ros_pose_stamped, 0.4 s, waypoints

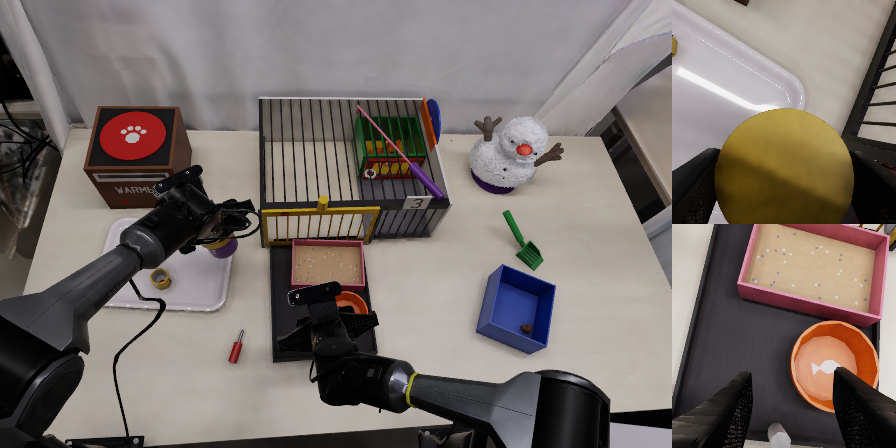R 226 -64 122, 56 -1 -83, 21 -97 15, 46. L 384 142 150, 37 4 -93, 42 -90 13, 70. Camera 3 3 867, 48 -11 -87, -3 -99 10
right_pose: {position: {x: 0.2259, y: -0.0640, z: 0.1221}, orientation: {x: 0.949, y: 0.123, z: 0.288, w: 0.041}}
right_gripper: {position: 0.0461}
left_pose: {position: {x: 0.3843, y: 0.1425, z: 0.1503}, orientation: {x: 0.956, y: 0.226, z: 0.188, w: 0.025}}
left_gripper: {position: 0.0696}

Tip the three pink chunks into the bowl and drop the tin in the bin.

right_pose: {position: {x: 0.2200, y: -0.0635, z: 0.1592}, orientation: {x: 0.917, y: 0.215, z: 0.335, w: 0.006}}
right_gripper: {position: 0.0562}
left_pose: {position: {x: 0.3518, y: 0.0886, z: 0.1710}, orientation: {x: 0.968, y: 0.159, z: 0.156, w: 0.115}}
left_gripper: {position: 0.0591}
